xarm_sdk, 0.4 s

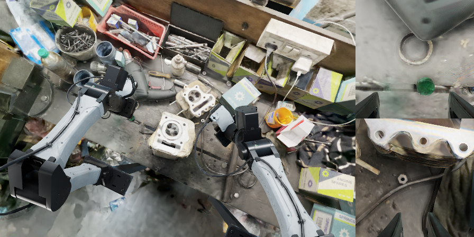R 355 -7 86, 23 50 -84, 93 -36 4, 23. L 270 338 75, 12 0 -99, 7 -100 1, 61. Camera 184 74 844, 17 8 -98, 42 -91 0
right.set_servo_cartesian([354.8, -7.2, 85.7, 177.0, -33.0, 70.6])
right.set_gripper_position(201)
left.set_servo_cartesian([270.0, 337.7, 75.3, 179.7, -6.7, 4.2])
left.set_gripper_position(525)

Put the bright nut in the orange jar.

right.set_servo_cartesian([357.0, 10.3, 70.6, 175.6, -34.9, 77.4])
right.set_gripper_position(194)
left.set_servo_cartesian([269.8, 337.7, 75.3, 179.7, -6.7, 4.1])
left.set_gripper_position(523)
